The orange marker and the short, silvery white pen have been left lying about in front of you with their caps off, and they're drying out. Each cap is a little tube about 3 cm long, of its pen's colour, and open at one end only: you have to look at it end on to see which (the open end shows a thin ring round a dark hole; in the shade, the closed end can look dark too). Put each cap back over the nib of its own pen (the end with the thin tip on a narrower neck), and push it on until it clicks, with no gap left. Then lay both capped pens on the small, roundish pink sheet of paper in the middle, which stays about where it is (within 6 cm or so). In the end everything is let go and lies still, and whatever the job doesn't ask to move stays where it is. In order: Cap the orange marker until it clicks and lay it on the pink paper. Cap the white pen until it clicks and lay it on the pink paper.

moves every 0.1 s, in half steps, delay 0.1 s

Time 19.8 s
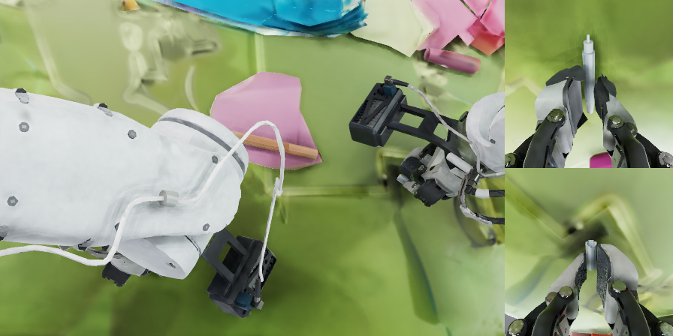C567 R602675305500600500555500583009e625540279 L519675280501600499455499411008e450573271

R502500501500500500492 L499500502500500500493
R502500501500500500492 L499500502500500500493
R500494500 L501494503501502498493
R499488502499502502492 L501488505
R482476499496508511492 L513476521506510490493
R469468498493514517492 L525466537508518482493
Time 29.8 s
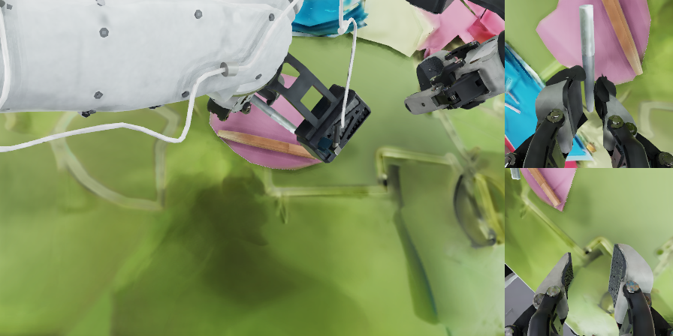C567 R593648322467594502565521573036e650541271 L549664324531594516451531419008e463578278

R563486511524484482500e538486469 L513518498471450530493
R540490507516490488500 L510518503477452528493
R517494503508494493500 L508522502484464523493
R507498499 L503526502489474519493
L499526497493484512493
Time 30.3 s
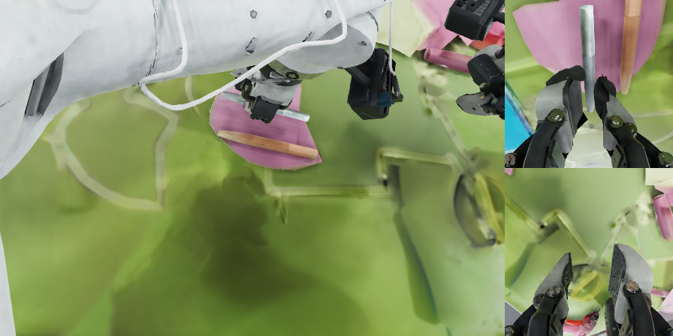C567 R605646324479597515557500582036e656536265 L551669323504600502485503401008e484580284

L499526497497492505493
L496520495
L498514496
L498508499
L499504497e502492504
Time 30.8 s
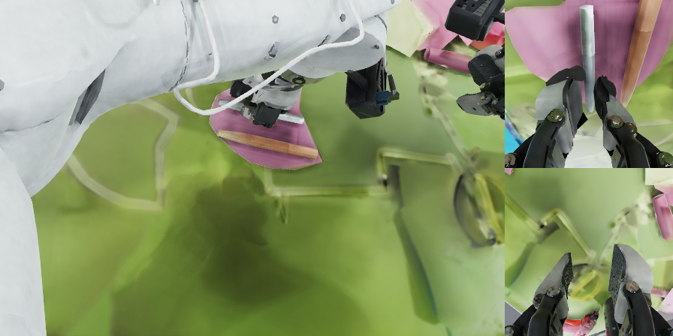C567 R605646324479597515557499582036e656536265 L551673324501600500491500400008e489582284

L499502495e502492504
hold
hold
hold
hold
